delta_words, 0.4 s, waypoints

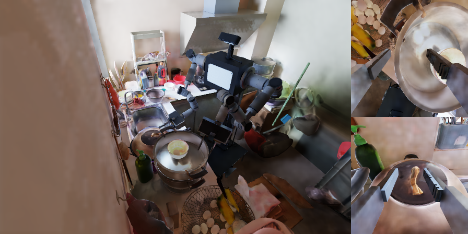R -106 889 972, -85 32 -41, -41 7 91, 40. L 158 742 634, -33 91 -25, -89 -21 41, 57. Camera 1113, 0 62 78, 100 0 0

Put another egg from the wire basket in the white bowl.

R right 0 tipaway 0 open 1 L right 73 down 36 near 82 tipaway 0 close 2
